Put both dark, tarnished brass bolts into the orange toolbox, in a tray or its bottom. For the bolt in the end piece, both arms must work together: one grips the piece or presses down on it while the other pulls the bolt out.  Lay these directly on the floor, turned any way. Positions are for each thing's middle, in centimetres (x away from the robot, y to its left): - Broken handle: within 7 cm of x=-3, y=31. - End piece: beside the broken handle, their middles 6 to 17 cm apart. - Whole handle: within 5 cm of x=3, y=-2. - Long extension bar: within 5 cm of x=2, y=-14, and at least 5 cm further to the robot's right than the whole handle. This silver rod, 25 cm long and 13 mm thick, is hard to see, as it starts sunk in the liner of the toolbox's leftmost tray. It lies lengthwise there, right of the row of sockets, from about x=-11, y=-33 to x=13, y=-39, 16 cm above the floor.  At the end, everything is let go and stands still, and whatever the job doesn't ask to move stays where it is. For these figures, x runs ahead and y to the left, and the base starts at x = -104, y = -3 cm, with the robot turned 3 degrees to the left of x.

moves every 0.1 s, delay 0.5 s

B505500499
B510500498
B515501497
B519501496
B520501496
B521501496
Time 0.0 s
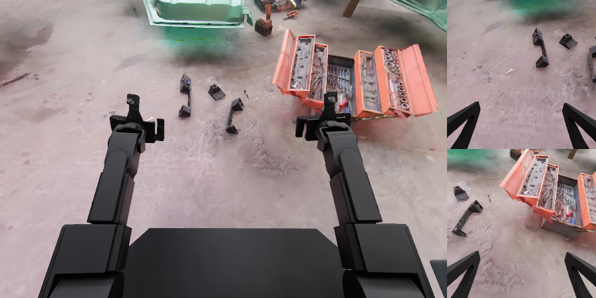C560 R575629351510551585599486497099e580609233 L436632350489554583599516502099e432608234

B521501496
B521502495
B520502495
B520502495
B520502495
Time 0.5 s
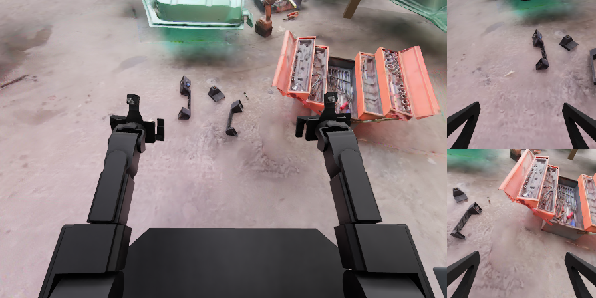C561 R574627351510551585599486497099e579606233 L436629350489554583599516502099e431605233

B520502495
B520502495
B520502495
B521502496
B521502496
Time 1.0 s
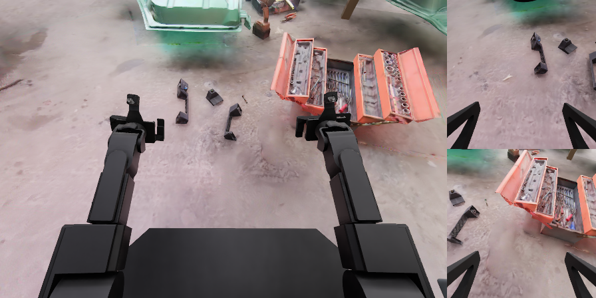C560 R577623352509551585599486498099e582602234 L438625350489554583599516503099e434602233

B521502495
B521502495
B520502495
B520502495
B520502495
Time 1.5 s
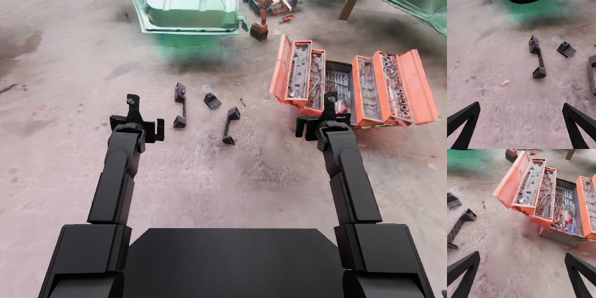C560 R576627354510551585599486497099e580607236 L437629354489554583599516502099e432606236

B520502495
B520502496
B520502496
B520502495
B520502495
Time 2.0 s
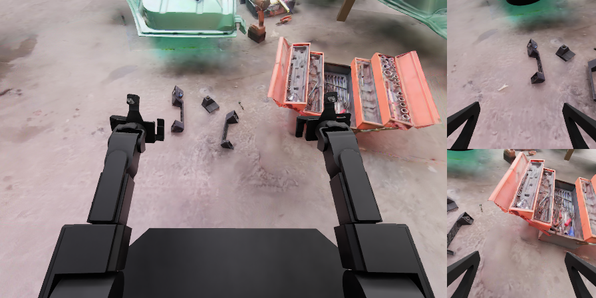C559 R574626356509551585599486498099e580606237 L436629354489554583599516503099e432605237

B521502495
B521502495
B521502495
B520502496
B520502496
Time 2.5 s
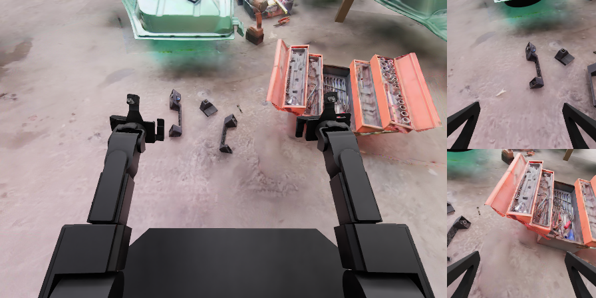C560 R577627350512551585599486495099e579606232 L439629353491554584599516500099e431605235

B520502495
B520502495
B520501495
B521501495
B521501495
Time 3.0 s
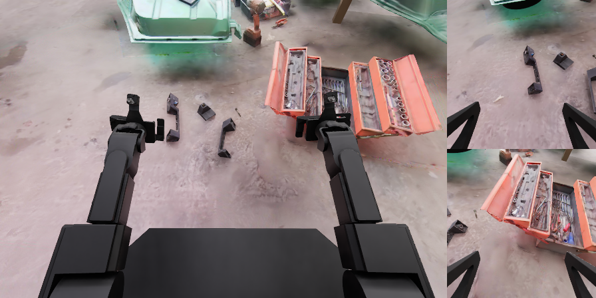C560 R576626354510551585599486497099e581605236 L438628354489554583599516502099e433605237

B521501496
B521501496
B520501495
B520501495
B520500495
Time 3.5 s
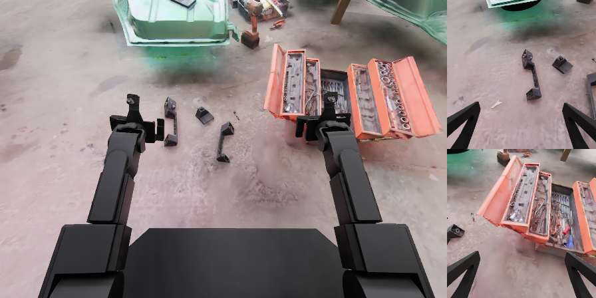C561 R575627353509551585599486498099e581606234 L437629350488554583599516503099e433606233

B520500495
B520500495
B521500496
B521500495
B521500495
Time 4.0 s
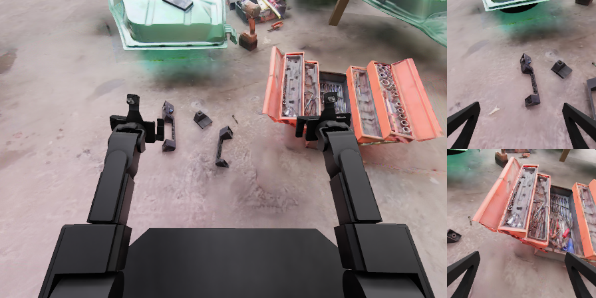C561 R574627353509551585599486498099e579606235 L435629352489554583599516503099e431605235

B521499495
B520499495
B520499496
B520500496
B520500495
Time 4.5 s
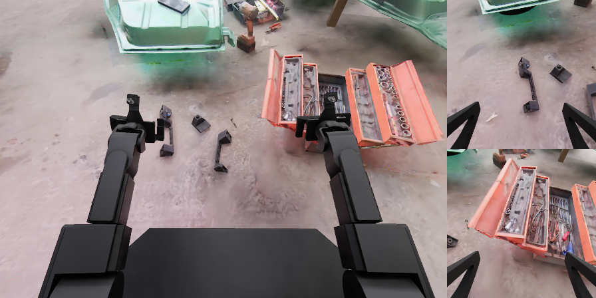C560 R576626354510551585599486497099e581605236 L438628353489554583599516502099e433604236

B521500495
B521500495
B521499495
B521499496
B521499495
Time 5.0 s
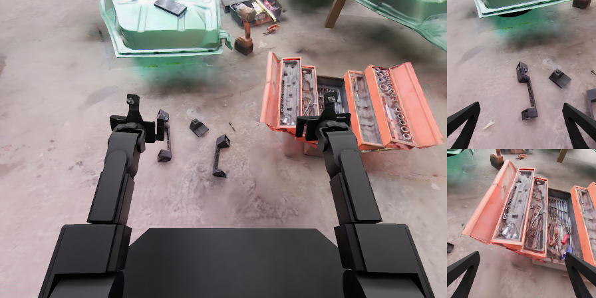C560 R576626355509551585599486498099e583605237 L438628353488554583599516503099e435604236

B520500495
B520500495
B520500495
B520500495
B521499496
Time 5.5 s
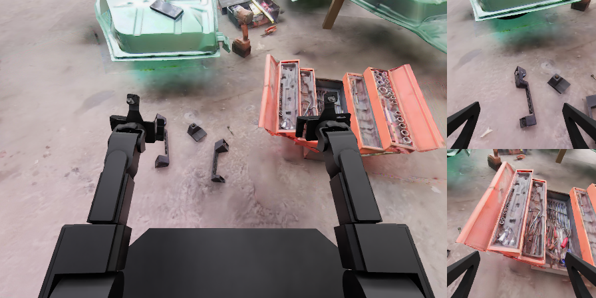C560 R576627351510551585599486497099e581606233 L437629351489554583599516502099e433605233

B521499496
B521499495
B521500495
B521500495
B521500495
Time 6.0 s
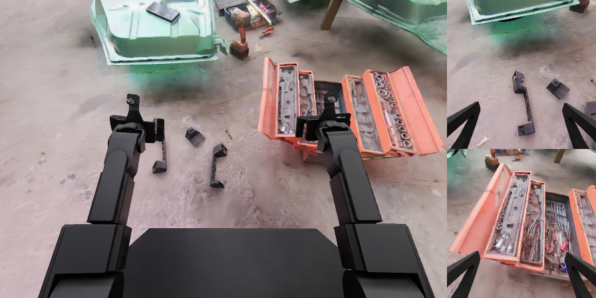C560 R573627354509551585599486498099e579606235 L435629352489554583599516503099e431605235

B521500495
B520500496
B520499496
B520499495
B520499495
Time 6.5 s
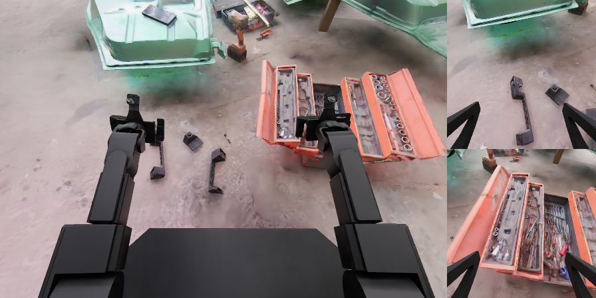C561 R575628352509551585599486498099e580608234 L437630351489554583599516503099e432607233

B521500495
B521500495
B521500495
B521500496
B521500496
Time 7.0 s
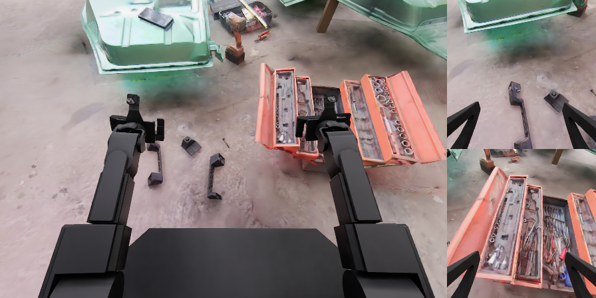C561 R577628354509551585599486498099e583607236 L439630352489554583599516503099e435607235

B520499495
B520499495
B520499495
B521500495
B521500495
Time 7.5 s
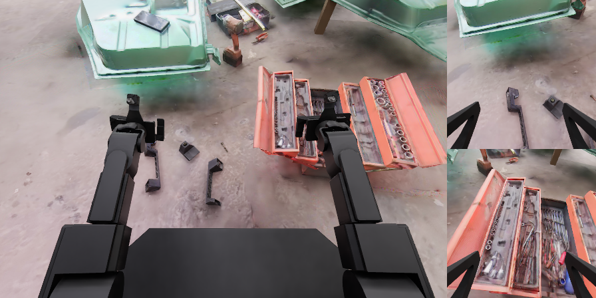C561 R575628351509551585599486498099e581607232 L436630349488554583599516503099e433607231

B521500495
B521500496
B521500496
B520500496
B515499496
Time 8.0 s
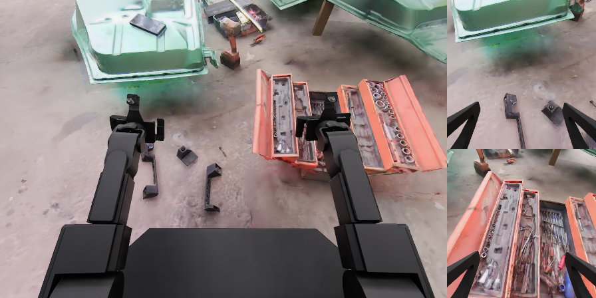C561 R575628349510551585599486497099e579607231 L436630348489554583599516502099e431606231

B510499498
B506499499
hold
hold
hold
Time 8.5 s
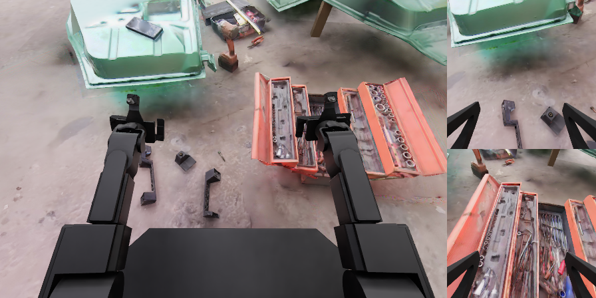C560 R575628348510551585599486497099e580608229 L437631347489554583599516502099e432607229

hold
R496501501500499500500 L499503499499498498500
R492501501499497500500 L499505498499496495500
R481500502499493500493 L498509497498492489500
R473498505499490500493 L497515495496489484500
R463495507498487501487 L496519494494486481500
R458493510499485501490 L494521494493485480500
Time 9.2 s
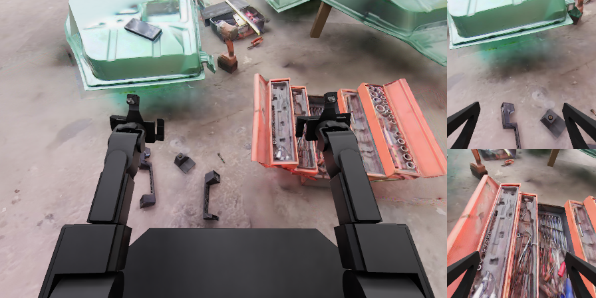C560 R570627352509552585599486498099e576606234 L432630350488555583599515504099e430606233

R456493510499485501486 L495521496494485480500
R457495509498485500491 L494519497494484480500
R456497509498484500486 L496520497494484480500
R456499508497484501491 L498520497495485480500
R456500508496485501487 L500520497494485479500
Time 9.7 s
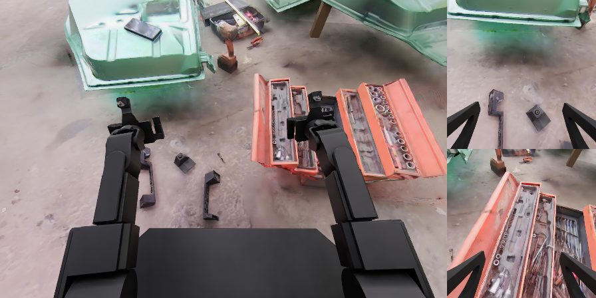C560 R555627353492554584598487517082e576606237 L430635347489563577597489523099e436608233

R456500508497485500491 L500520497493485479500e510499512
R453500506497484501485 L502518499494485479500e508499513
R451500503496483501490 L502518498494487482500
R455500495496483501487 L505519498495485479500
R457498487496482501492 L510521498494485478500
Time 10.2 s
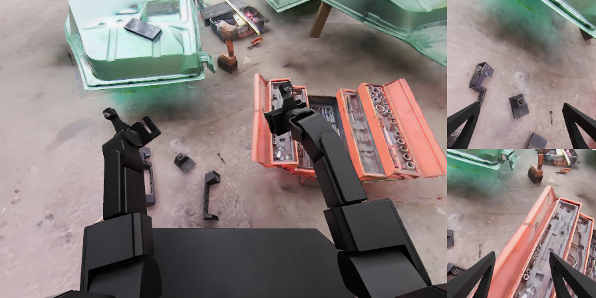C560 R534624356470558576589488545059e575604247 L427643344493573568577461550099e446609236

R464500475496482501493 L512521498493486479500e509498513
R469498469496482501500 L512519499494486479500e505498513
R477496464497483500500 L512518498494487481500
R481492461499484501500 L513517499494485480500
R485494458499485500495 L520517500494485478500
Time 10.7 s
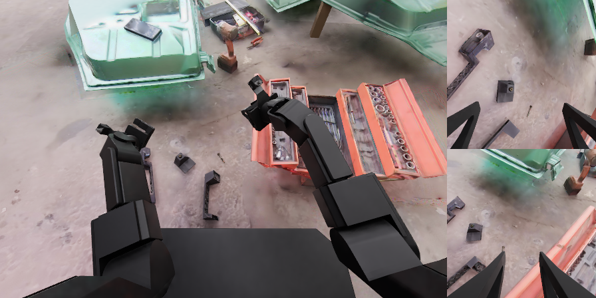C560 R511623354448561560570491570035e574601257 L428650342504579561542444571099e451608241

R487499456497485499495 L520517501494486478500
R482498462498486501495 L518517501494486479500e503497513
R481498470499488501500 L517516501494487480500e500497512
R478503480499493500500 L518523503495495490500
R474506490 L523527509498498496500
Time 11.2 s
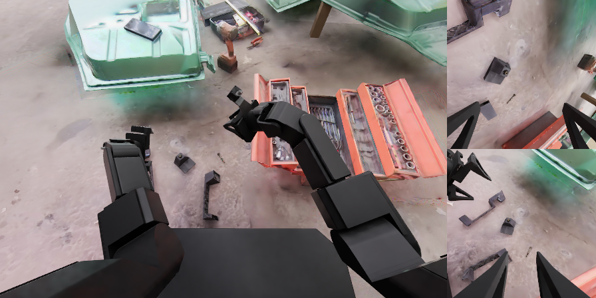C560 R498621337433564537546497589030e574601258 L433657340518581556499443582099e455607246

R477505494 L527524508498500497500
R481504494 L526519505498501496500
R493507498 L519511503499501496500e499499503
R498508498 L511505502499500497500e497500501
R498506498 L505503500
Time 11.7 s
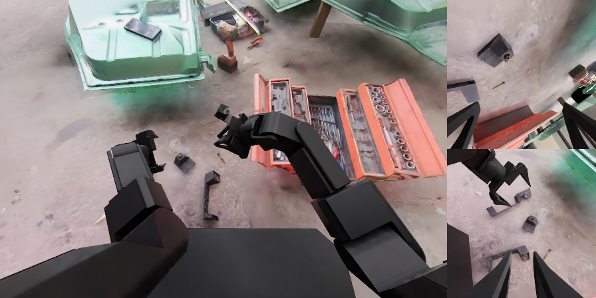C560 R488621325428565525531498595025e574601256 L440666342526579556473451583099e458605252

R497505498 L504504498
R498505498 L504504498
R498504498 L504504499
R499503498 L504504499
R499502498 L502503499
